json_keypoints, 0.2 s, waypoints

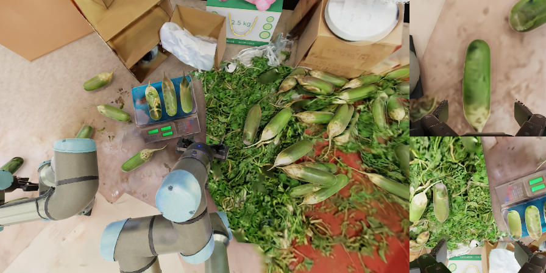R 368 -366 429, 48 -1 -88, 2 100 0, 87. L 71 494 116, -1 0 -100, 15 99 0, 87. Camera 278 -426 1029, 17 11 -98, 16 -98 -8
{"right": {"points": [310.1, -364.5, 534.3, 366.9, -419.5, 429.3, 369.3, -312.2, 429.2]}, "left": {"points": [71.6, 494.1, 236.0, 79.0, 547.2, 116.0, 62.8, 441.1, 116.0]}}

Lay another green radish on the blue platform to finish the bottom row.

{"left": {"points": [55.0, 493.6, 214.4, 63.3, 546.6, 94.4, 45.4, 440.9, 94.3]}}
